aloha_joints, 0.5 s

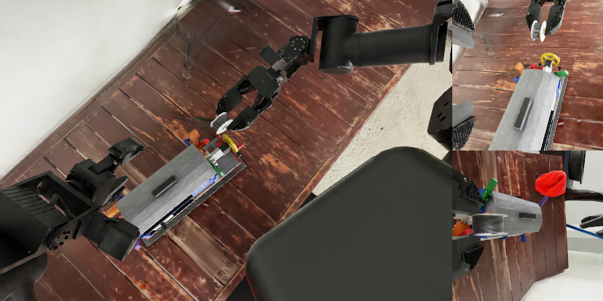R joints -15 -66 46 -94 -40 -17 47, 365 -164 232, 15 91 -38, 99 -17 0, 27. L joints -43 46 -39 -106 -22 -42 -75, 418 72 350, 12 -55 -83, -7 83 -56, 69. Camera 180 48 953, 18 -20 -96, -75 -66 0
[-0.752, 0.799, -0.687, -1.850, -0.379, -0.725, -1.304, 0.84, -0.253, -1.145, 0.811, -1.638, -0.696, -0.298, 0.827, 0.33]

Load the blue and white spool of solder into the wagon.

[-0.810, 0.759, -0.710, -1.801, -0.398, -0.864, -1.284, 0.85, -0.318, -0.971, 0.815, -1.569, -0.680, -0.351, 0.886, 0.00]
